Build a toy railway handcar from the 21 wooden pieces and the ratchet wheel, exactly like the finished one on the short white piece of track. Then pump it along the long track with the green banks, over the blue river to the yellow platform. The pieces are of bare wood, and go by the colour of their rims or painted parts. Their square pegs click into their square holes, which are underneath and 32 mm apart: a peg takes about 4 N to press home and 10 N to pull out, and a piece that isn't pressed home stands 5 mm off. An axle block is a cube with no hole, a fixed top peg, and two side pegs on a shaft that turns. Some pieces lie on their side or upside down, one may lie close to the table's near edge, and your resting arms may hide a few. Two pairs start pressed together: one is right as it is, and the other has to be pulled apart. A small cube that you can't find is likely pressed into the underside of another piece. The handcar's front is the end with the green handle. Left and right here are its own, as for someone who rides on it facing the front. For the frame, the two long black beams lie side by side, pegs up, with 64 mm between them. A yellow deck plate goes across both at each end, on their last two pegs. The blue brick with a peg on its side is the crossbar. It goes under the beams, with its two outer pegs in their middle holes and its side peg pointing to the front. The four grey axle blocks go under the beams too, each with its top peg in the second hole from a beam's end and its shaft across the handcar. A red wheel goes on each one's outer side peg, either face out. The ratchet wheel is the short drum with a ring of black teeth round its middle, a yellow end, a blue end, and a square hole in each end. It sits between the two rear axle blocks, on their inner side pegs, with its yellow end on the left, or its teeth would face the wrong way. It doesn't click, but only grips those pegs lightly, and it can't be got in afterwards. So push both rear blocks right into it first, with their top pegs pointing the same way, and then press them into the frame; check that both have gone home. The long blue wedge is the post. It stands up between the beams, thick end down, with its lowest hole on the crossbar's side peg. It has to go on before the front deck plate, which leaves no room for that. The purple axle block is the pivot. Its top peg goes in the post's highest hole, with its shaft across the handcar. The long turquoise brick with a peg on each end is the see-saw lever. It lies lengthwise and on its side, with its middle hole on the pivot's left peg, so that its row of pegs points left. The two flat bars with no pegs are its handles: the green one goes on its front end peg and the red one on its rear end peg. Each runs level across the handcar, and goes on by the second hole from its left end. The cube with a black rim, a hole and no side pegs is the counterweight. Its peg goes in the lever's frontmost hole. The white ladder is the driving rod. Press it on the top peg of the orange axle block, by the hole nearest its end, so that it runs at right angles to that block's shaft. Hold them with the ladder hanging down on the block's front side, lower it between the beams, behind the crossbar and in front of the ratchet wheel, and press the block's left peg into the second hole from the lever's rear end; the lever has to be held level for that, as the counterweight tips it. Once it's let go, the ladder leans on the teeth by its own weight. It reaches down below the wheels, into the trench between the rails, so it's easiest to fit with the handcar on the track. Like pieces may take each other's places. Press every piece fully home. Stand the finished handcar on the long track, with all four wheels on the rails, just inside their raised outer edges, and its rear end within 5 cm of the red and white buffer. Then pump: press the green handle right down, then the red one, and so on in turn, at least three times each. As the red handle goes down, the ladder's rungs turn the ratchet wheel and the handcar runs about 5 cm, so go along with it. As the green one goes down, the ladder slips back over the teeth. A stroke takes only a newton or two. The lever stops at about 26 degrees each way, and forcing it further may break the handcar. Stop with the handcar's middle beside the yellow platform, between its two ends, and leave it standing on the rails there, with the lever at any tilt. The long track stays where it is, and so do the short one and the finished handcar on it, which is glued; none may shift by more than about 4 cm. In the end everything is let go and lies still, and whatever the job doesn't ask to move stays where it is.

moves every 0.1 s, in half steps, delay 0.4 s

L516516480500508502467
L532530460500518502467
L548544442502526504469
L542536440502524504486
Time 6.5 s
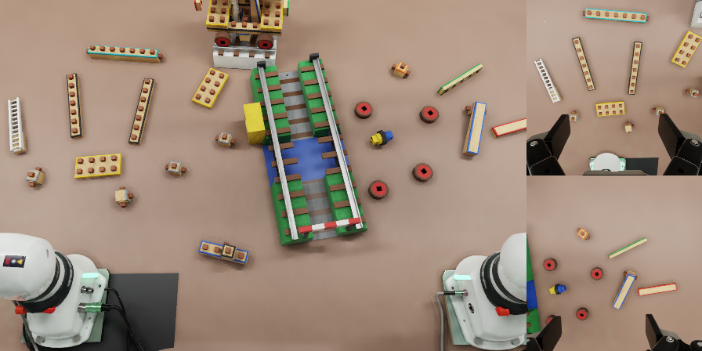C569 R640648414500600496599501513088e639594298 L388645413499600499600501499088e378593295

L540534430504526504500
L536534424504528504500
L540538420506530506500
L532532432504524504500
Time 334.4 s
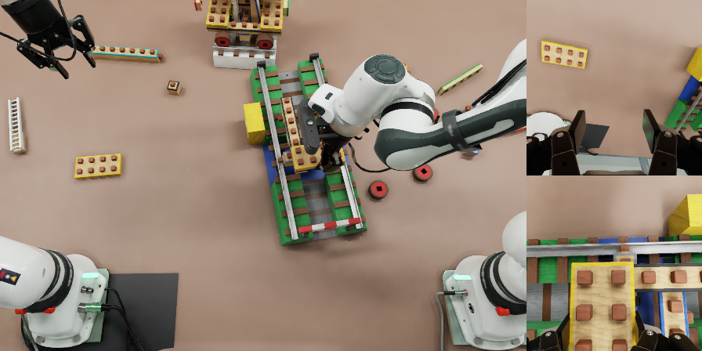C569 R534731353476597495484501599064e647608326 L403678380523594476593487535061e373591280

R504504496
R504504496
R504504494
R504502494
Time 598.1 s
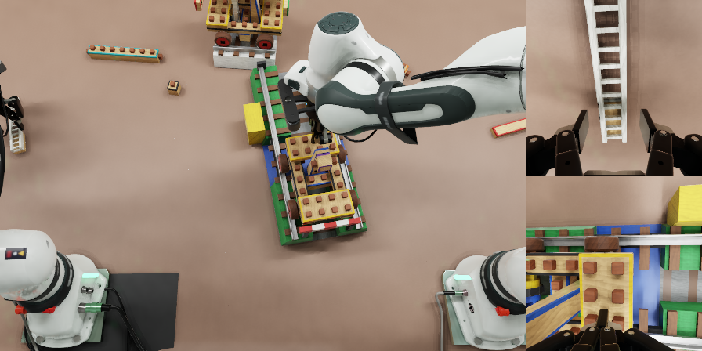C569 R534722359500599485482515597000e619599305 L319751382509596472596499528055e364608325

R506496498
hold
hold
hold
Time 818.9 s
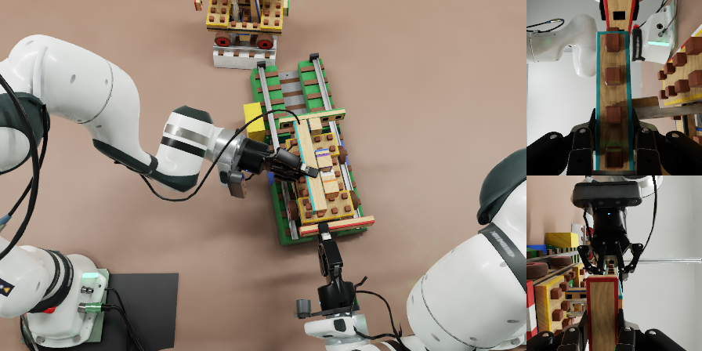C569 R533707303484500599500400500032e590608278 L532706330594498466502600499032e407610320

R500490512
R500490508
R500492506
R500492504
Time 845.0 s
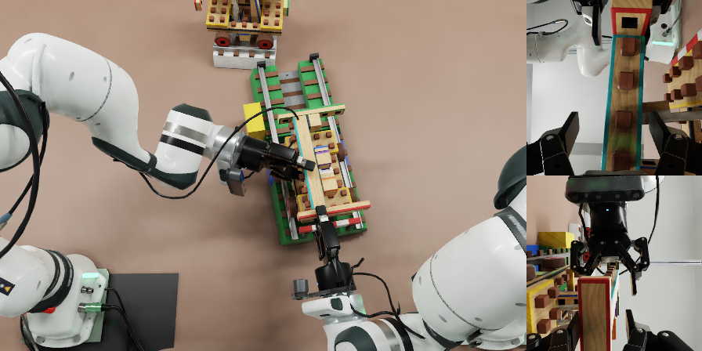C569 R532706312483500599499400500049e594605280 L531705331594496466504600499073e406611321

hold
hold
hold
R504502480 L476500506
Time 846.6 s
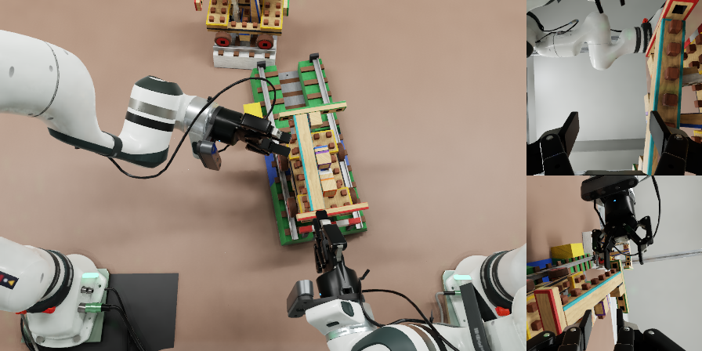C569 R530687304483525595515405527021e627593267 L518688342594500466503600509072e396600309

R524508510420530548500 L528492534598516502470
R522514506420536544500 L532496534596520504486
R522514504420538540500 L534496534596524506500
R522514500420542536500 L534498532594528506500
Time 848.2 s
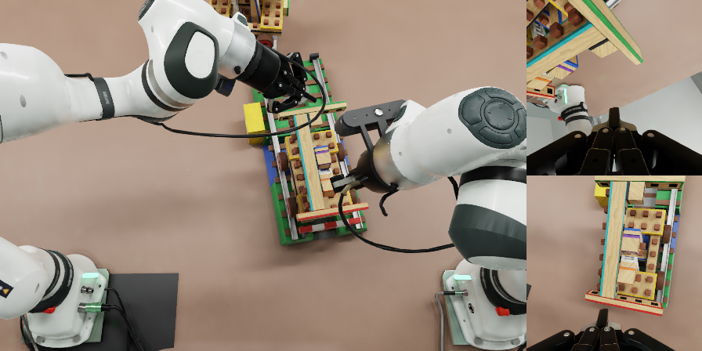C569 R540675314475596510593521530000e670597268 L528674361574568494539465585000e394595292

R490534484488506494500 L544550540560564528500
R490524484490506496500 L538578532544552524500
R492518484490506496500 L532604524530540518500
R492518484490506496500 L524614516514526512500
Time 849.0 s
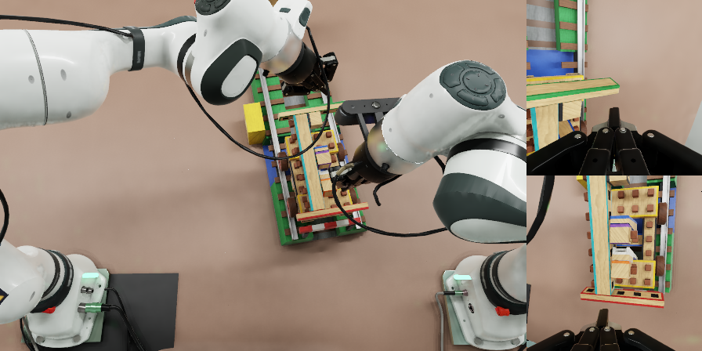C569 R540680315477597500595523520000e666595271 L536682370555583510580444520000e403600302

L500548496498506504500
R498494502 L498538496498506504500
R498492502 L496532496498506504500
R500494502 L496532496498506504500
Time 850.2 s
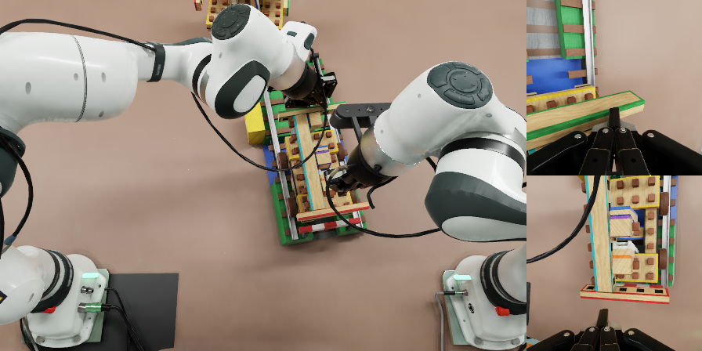C569 R539682313478598496596522517000e664595273 L538697371553584508583446515000e408604308

L502492500
L502494500
L500496500
hold
hold
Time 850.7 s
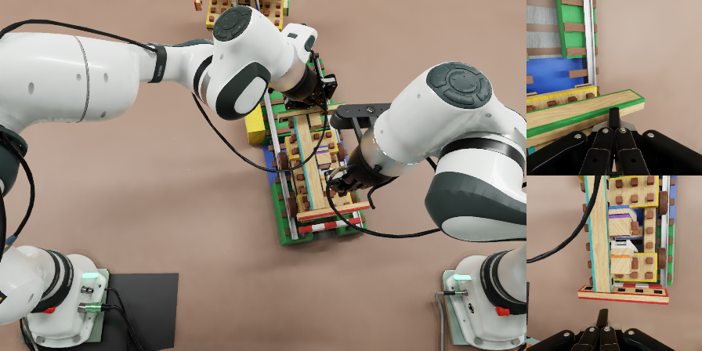C569 R539683313479598496596521517000e664595273 L538698371553584508583446514000e409604308

hold
R506502488 L498518498
R512502476 L500534498
R510502480 L502552494
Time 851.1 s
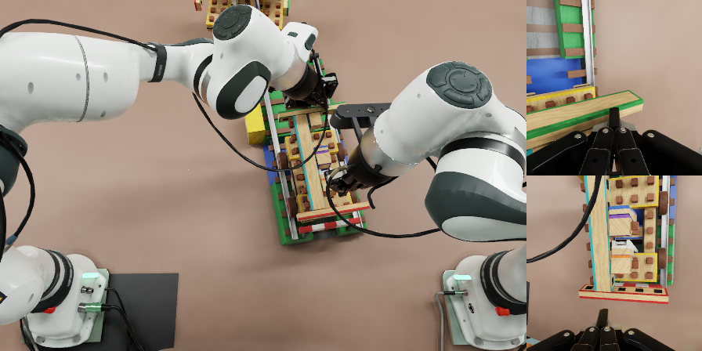C569 R539682313479598496596522517000e664595273 L538697371553584508583446515000e409604308

R506500486 L504566490
R506500488 L504554492
R504500494 L504552492
R504500496 L504544494
R504500500 L502540494
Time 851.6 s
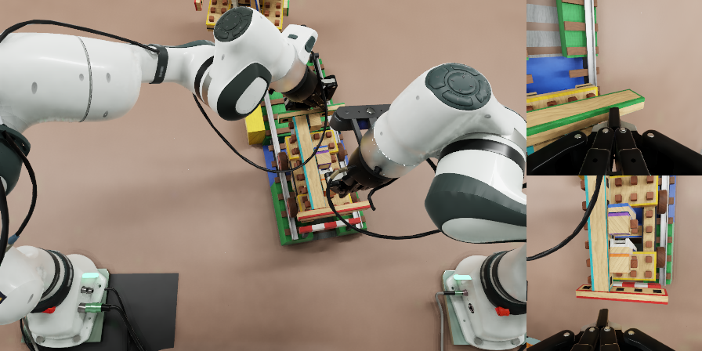C569 R540683313480598496596521517000e664595273 L538700371553585507583447515000e409605309

L502532494
R502500502 L502530496
L500528496
R502500504 L500528498
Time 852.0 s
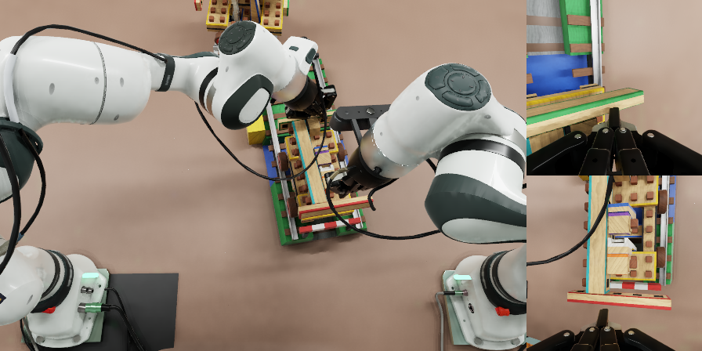C569 R540683313480598496596521517000e664595273 L539707369553585507583447515000e411607311

L500524498
R502500504 L500524498
R500500504 L500524498
R500500504 L500522498
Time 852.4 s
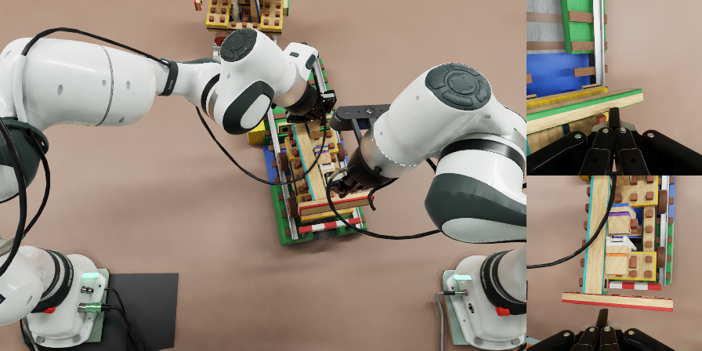C569 R540683313480598496596521517000e664595273 L539710368553585507583447515000e412608311

L500520498
L500516498
L500514500
L500512500
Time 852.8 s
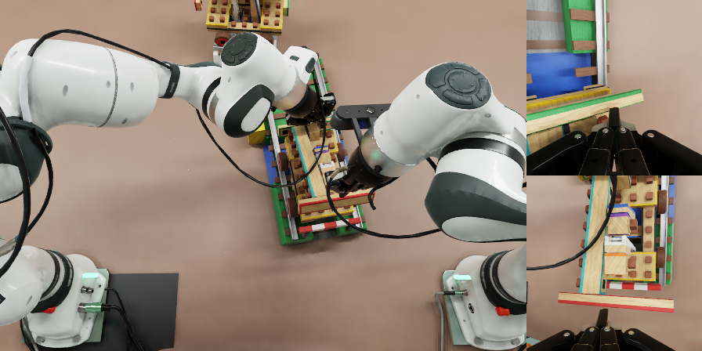C569 R540683313480598496596521517000e664595273 L539712368553585507583447515000e413608312

L500510500
L498510500
L498508500
L500504500
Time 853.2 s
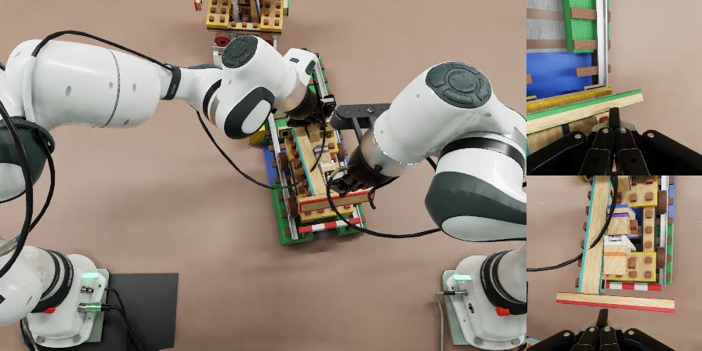C569 R540683313479598496596521517000e664595273 L539713368553585507583447515000e413609312

hold
hold
R504502500
hold
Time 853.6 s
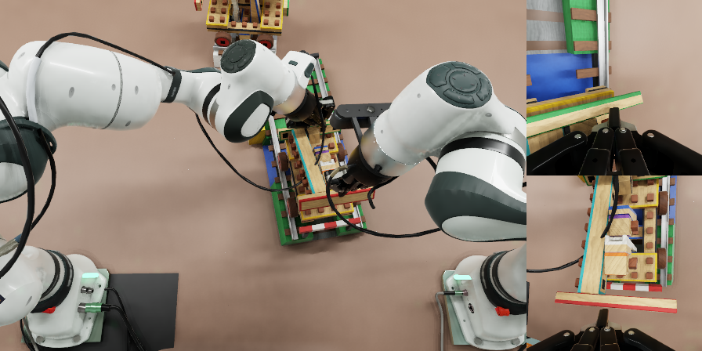C569 R539682313479598496596521517000e664595273 L539715368553584508583446515000e414609312

hold
hold
hold
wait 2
R502514500 L498470504
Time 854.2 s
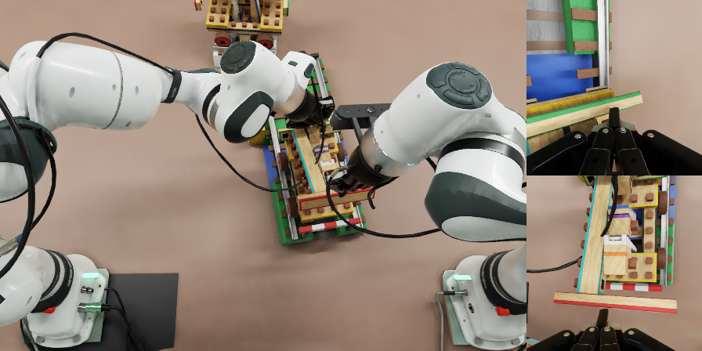C569 R540683313479598496596521516000e664595273 L539715368553584508583446515000e414609312

R502530502 L496444508
R504552494 L492418516
R506566488 L486400522
R504558486 L480412520
R500562500 L476418528
R492564514 L474426534
R488572530 L476426536
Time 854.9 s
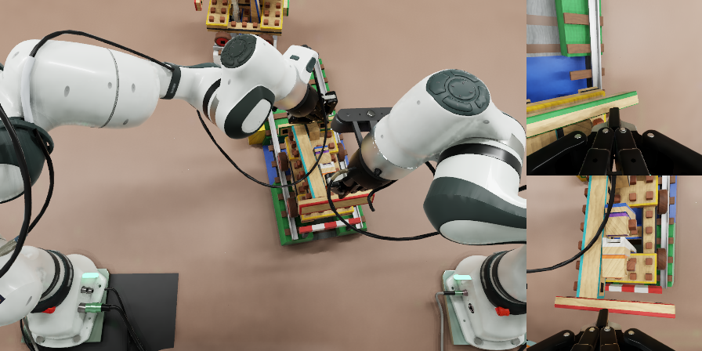C569 R540687313478598497596522516000e664595273 L540709369554583509582445514000e413608312

R484584546 L478422538
R482584554 L482432530
R480580554496500496500 L484444522
R480568546496500494500 L486460514
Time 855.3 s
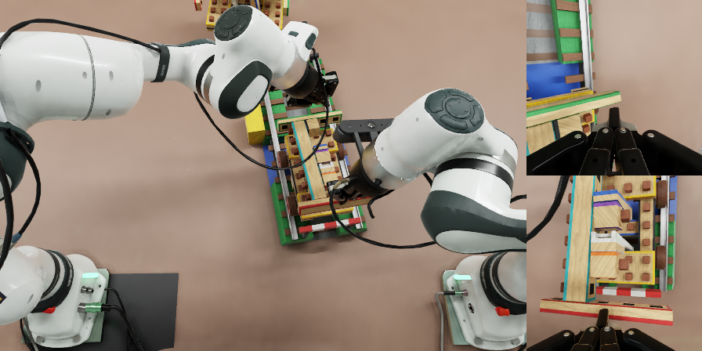C569 R542695313477597497596523516000e663594273 L539698374554584509582445514000e409605309

R480552534496500496500 L486474506
R480542526 L486480506
R480534522 L486482506
R480530520 L486480506
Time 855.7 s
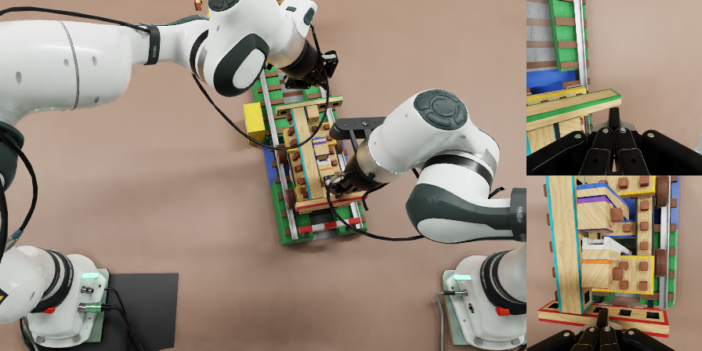C569 R542704320477597497596523517000e657593276 L537689379554584509582445515000e407604309

R480528520 L486482506
R480528520 L486482504
R480528520 L486484504
R480526518 L486484504
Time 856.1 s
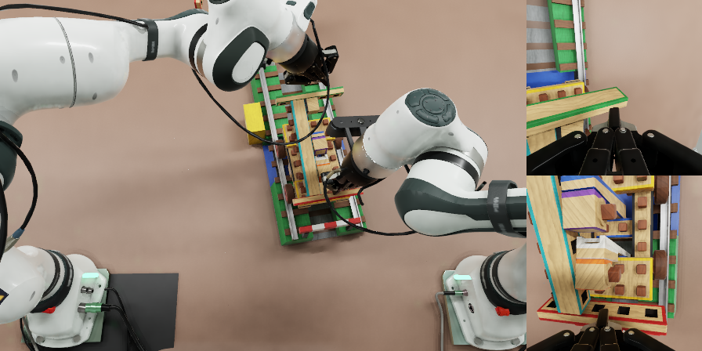C569 R541709323477597497596523517000e652592278 L537687380554584509582445515000e407604309

R480526516 L486486504
R478524514 L486488504
R478520512 L486488502
R478518510 L486490502
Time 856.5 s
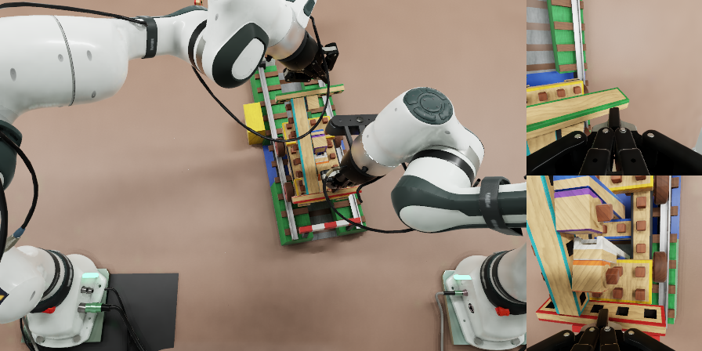C569 R541712325477597497596524517000e650592279 L537686381554584509582445515000e407604309

R478516508 L488490500
R478516508 L492492498
R480514508 L496494496
R480514508 L500498496
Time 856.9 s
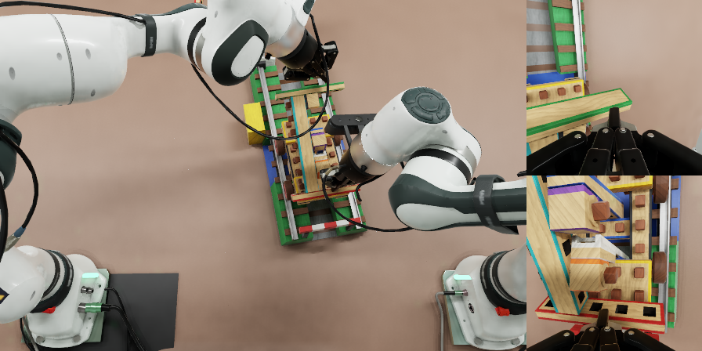C569 R541713326477597497596523517000e649591280 L537685382554584509583446515000e407604309

R482514506
R486514504
R492512498
R496508494
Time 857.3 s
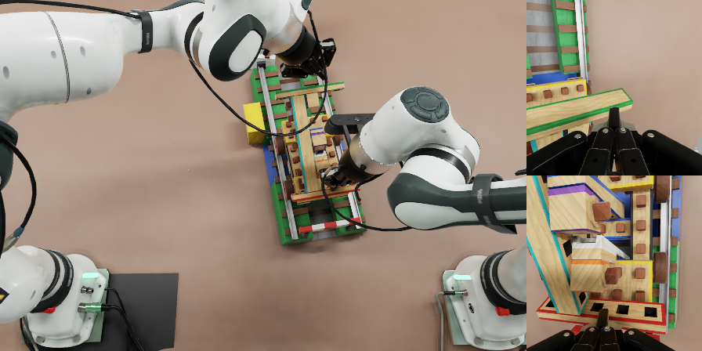C569 R541713326477597497596524516000e648591280 L535684382553584508583446514000e406604309

R502502492
R506502492
R508500494
R508500494
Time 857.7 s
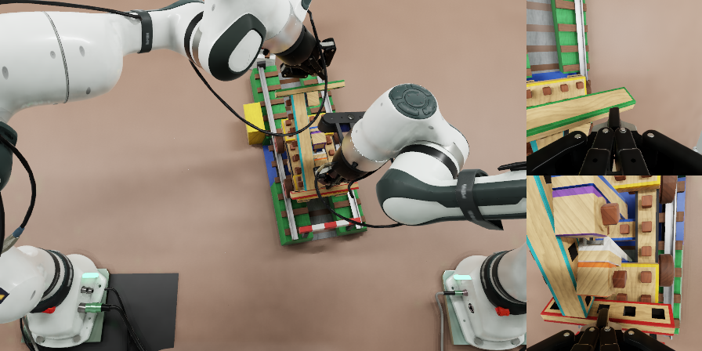C569 R538715328478597496596522516000e643591281 L535684382553584508583446515000e406604309

R508500494
R508500494
R508500494
R506500494
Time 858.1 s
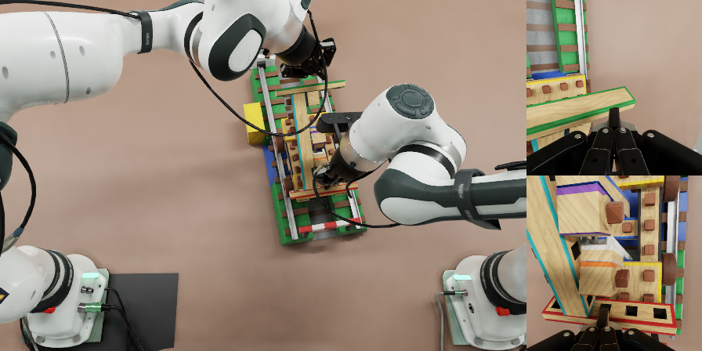C569 R538715328478597496596522517000e643591282 L535684382553584508583446515000e406604309

R506500494
R506472492 L502508498
R504446488502500500500 L504518494
R504416482 L502540506
R498390482 L504560518
R496400492506502502500 L504556522
R498402502508504502500 L508564524
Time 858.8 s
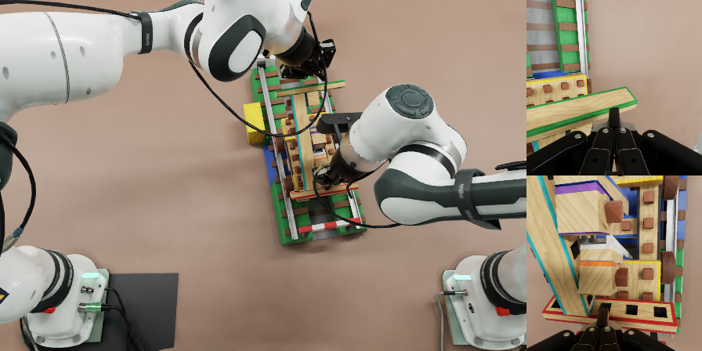C569 R538715327479598495596522517000e644591281 L535685381553585508583447515000e406604309

R500410508508504500500 L510568520
R500410516510504500500 L512572510
R496408524510506498500 L512576504
R498426526510506498500 L512556502
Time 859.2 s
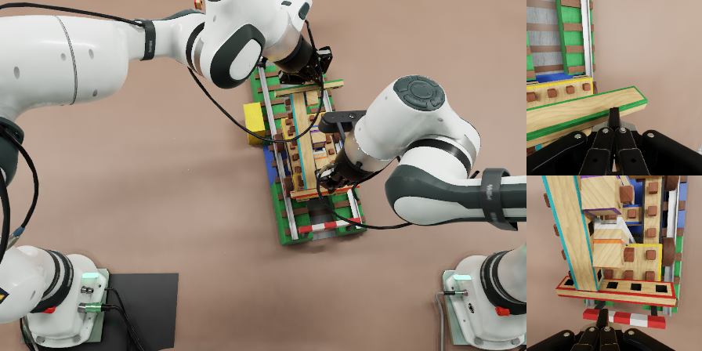C569 R538705322479597492596523518000e651592279 L534691382553585508583447515000e407605311

R498438532510506498500 L514550496
R498450536512506498500 L514540494
R500456538512506498500 L514538492
R500462536512508498500 L512530494
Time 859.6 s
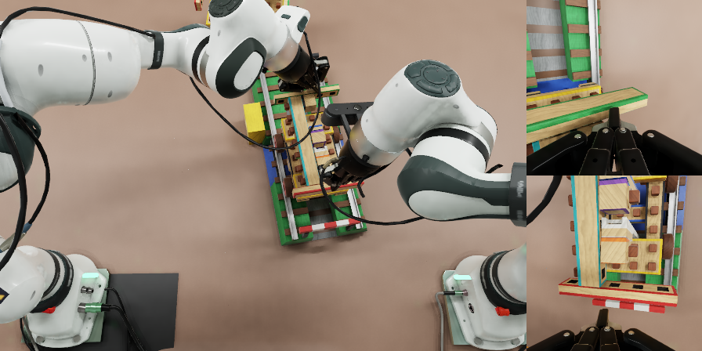C569 R538694320478597491595523519000e656593277 L535702383552585508584447515000e410608314

R502464536512508498500 L512528496
R502466536510508498500 L512524498
R502468534510506498500 L512524498
R502470534510506498500 L512520498
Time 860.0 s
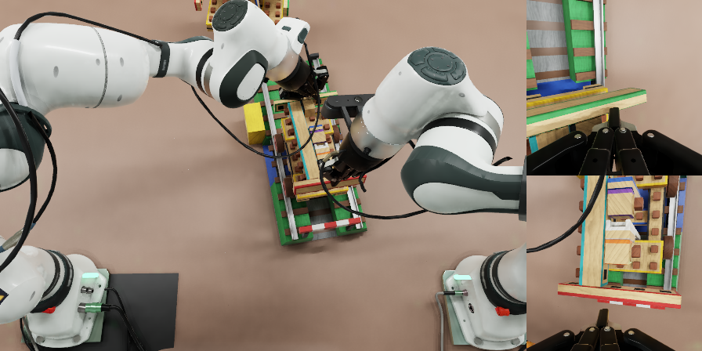C569 R537690321478597491595523519000e657593277 L535708382552585508584447515000e411609315

R502470534510506498500 L512520498
R502470534510506498500 L512520498
R504472534510506498500 L512520498
R504476534510506498500 L512518498
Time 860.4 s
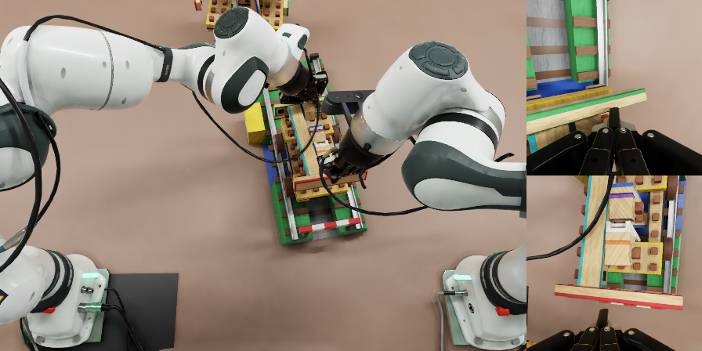C569 R537688322478597491595523519000e657593277 L535711381552585508584447515000e412610316

R504478532512506498500 L510512500
R504478532512506498500 L510508500
R504478532510506498500 L510504502
R502480524508506498500 L510504502
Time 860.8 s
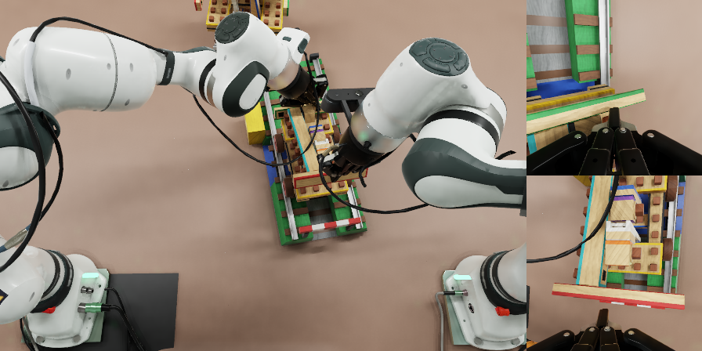C569 R537687322478597491595523519000e657593277 L536713381552585508584447515000e413611317

R502486514506504500500 L510504502
R500492504 L510504500
L508504500
L506502500
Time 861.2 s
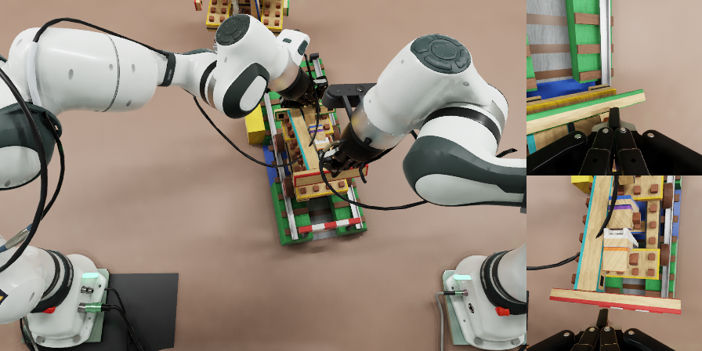C569 R537686325478597494596522518000e657593277 L536714381552585508584447515000e413611317

L504500500
R502504500 L504496502
R502504500 L502496502
R502504500 L502496502
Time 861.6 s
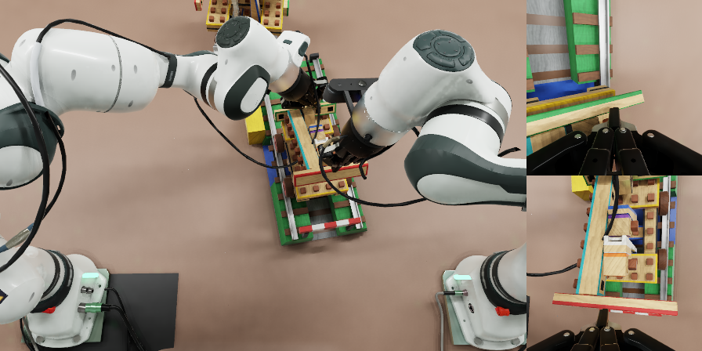C569 R537684327478598497596522517000e657593276 L536715381553584508583446515000e413612317

R502504500
R502504498
R502504498
hold
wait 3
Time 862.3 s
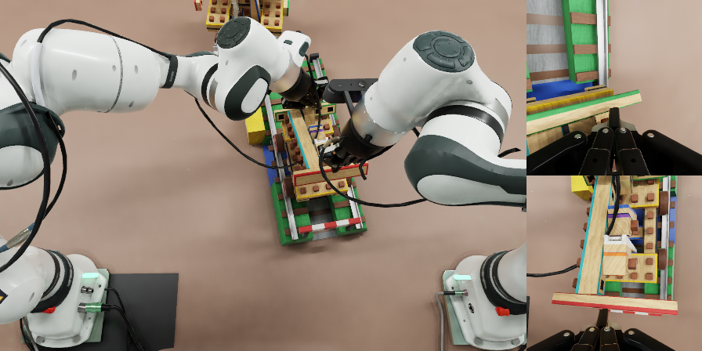C569 R537684327479598497596522517000e657593276 L537715381553584508583446515000e414612317

hold
hold
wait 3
R498510504 L498474504
R500518504 L496448506
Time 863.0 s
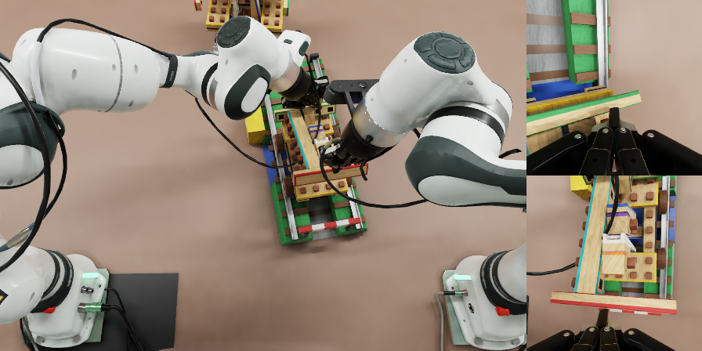C569 R538684326478598497596522517000e657593276 L537715381553584508583446515000e414612318

R502540496 L492422516
R504560488 L486402520
R502556486 L480414516
R498564500 L476418522
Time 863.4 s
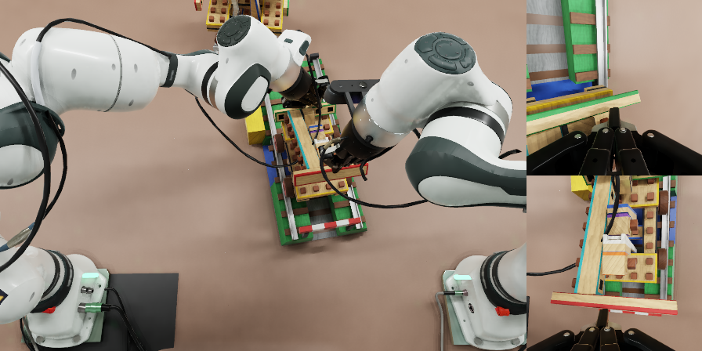C569 R538685326478597497596522517000e657593276 L537714381553584508583446515000e413612317

R494568514 L474424530
R488576532 L476424534
R484586546 L478420536
R482568540496498496500 L480440522
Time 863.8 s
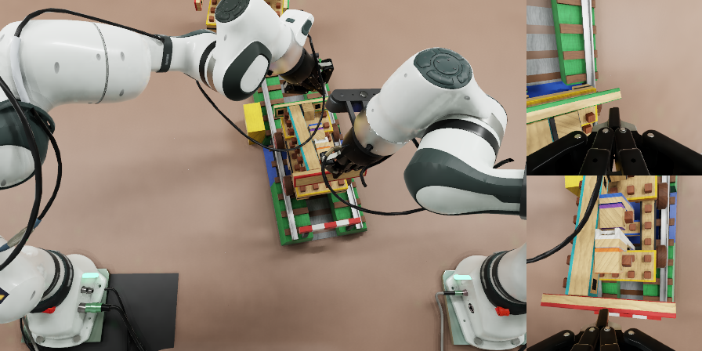C569 R539691326477597497596523516000e657593276 L538702385554584507583445514000e411610316

R478566540496498494500 L482454516
R476558538496498496500 L484466510
R472552538496496498500 L484472508
R472542532494496498500 L484478508
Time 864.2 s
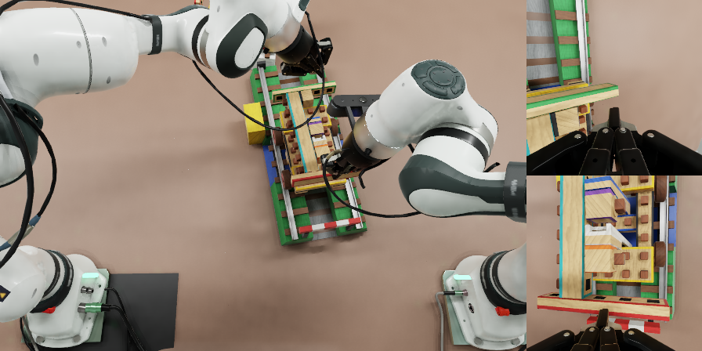C569 R540699329477597499596523516000e654592277 L536692390554584507582445515000e409609316

R472538528494498498500 L482480508
R472534526 L482482508
R470530522 L482484508
R472528520 L482486506
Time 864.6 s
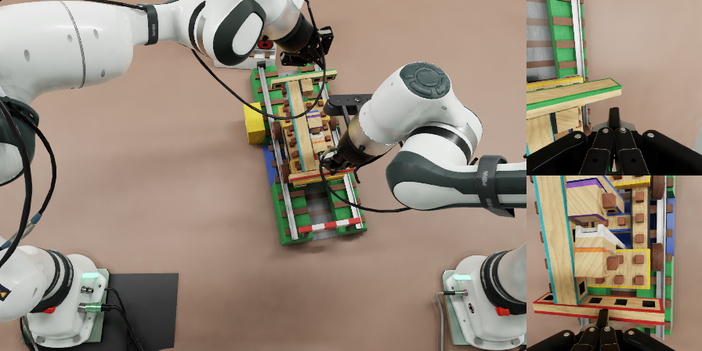C569 R540707334478597499596522516000e648591280 L536687392555583507582445515000e409608316

R472528518 L482486506
R472528518 L482488506
R472526516 L484488504
R472524516 L484490504
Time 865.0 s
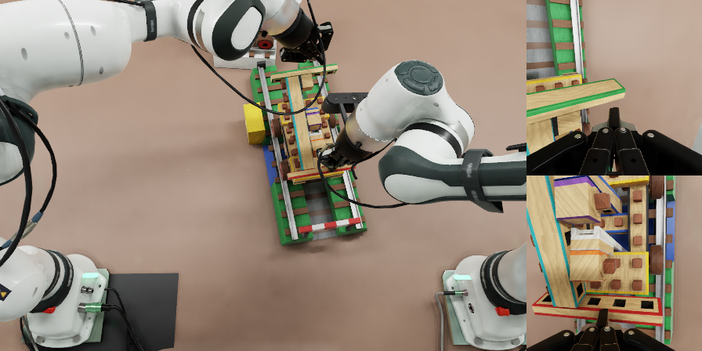C569 R540710337478598498596522516000e644591282 L536686394555583507582445515000e408608316

R472524514 L484492504
R472520512 L484492504
R474518510 L484494504
R474516508 L484494502
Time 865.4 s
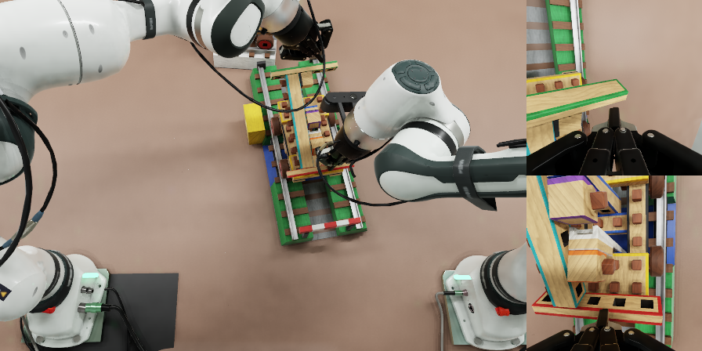C569 R540712339478598498596522516000e642591283 L535685394555583507582445515000e408608316

R474514506 L484494502
R474514506 L486494502
R474514506 L486494500
R478514506 L488494498
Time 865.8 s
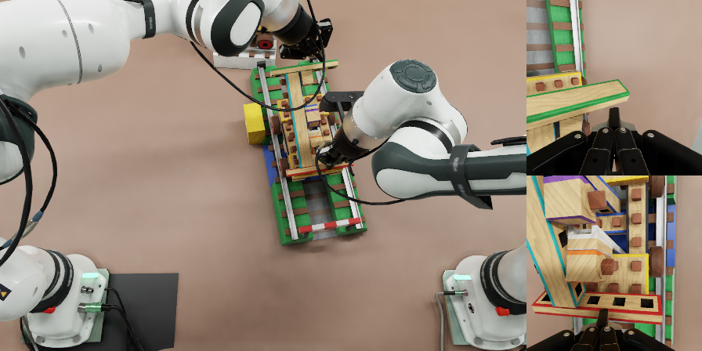C569 R540713340478598498596522516000e641591283 L535685394555583507582445515000e408608316

R484514506 L492496496
R492512502 L496500494
R500508500 L496504496
R504502498 L496508496
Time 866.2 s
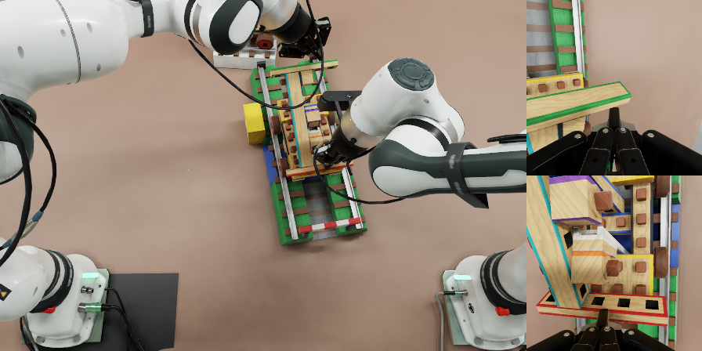C569 R538713340477597497596523516000e639591284 L534684395554584507582445515000e408608316

R510502494 L496506498
R510502494 L498504500
R510502494
R510502494
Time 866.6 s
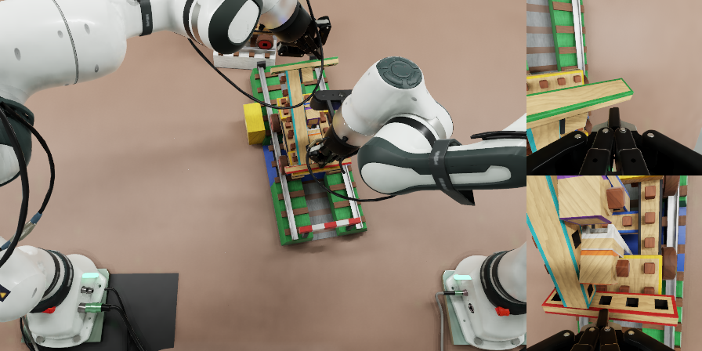C569 R535715341478598497596522517000e635592285 L534683395554584508583446514000e408607315

R508502494 L502496502
R508500494 L502498502
R508500494
R508500494
